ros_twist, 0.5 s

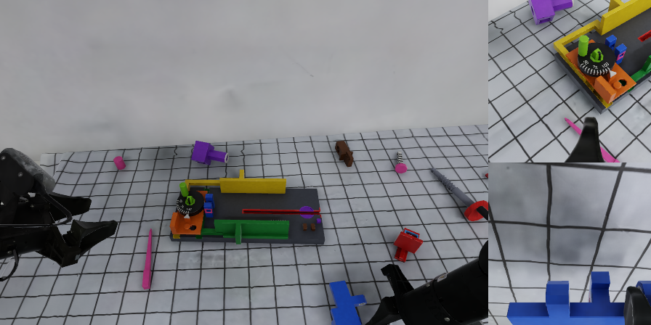R 149 -145 60, -6 50 -86, -99 -12 0, 12. L 276 273 206, 60 -50 -63, -63 -77 1, 61. Camera 24 39 577, 69 2 -72, -1 -100 -4

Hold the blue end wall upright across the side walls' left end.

right_twist: {linear: {x: 0.051, y: 0.026, z: 0.026}, angular: {x: 0.06, y: -0.24, z: 0.28}}
right_gripper: {position: 0.000}
left_twist: {linear: {x: -0.010, y: -0.016, z: -0.037}, angular: {x: -0.08, y: 0.36, z: 0.07}}
left_gripper: {position: 0.053}
